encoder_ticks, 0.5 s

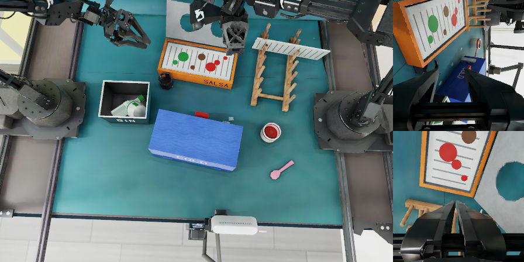R joints -28 17 -1 2 75 -31, 185 -83 135, -4 0 -100, 100 6 -4, 0. L joints 61 -2 50 -81 59 47, 181 169 135, -19 -87 -46, -20 -43 88, 36. Camera -277 6 836, 27 0 -96, 4 -100 1
1733,2238,2036,2076,2904,1693,0,2745,2023,2613,1123,2723,2581,36

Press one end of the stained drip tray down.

1771,2196,2173,2053,2777,1879,0,2728,2109,2626,949,2735,2661,36
